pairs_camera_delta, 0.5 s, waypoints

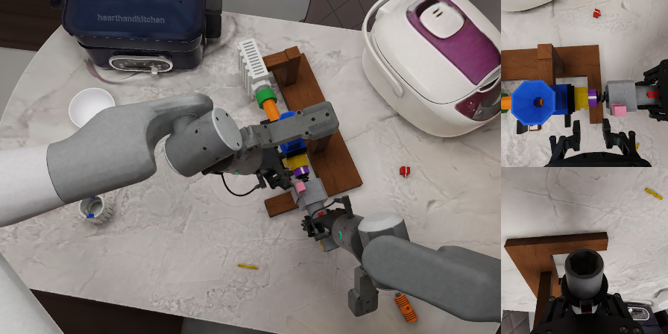R 132 98 773, -16 -3 99, -94 31 -15, 34. L 58 -3 725, 47 9 88, 34 90 -28, 28. Camera 949, 0 -31 -95

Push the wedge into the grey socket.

R: position x=-3 y=-6 z=+1 rotation rx=+0.1 ry=-0.1 rz=-0.2 grip=-34 | L: position x=+0 y=+0 z=+0 grip=+1
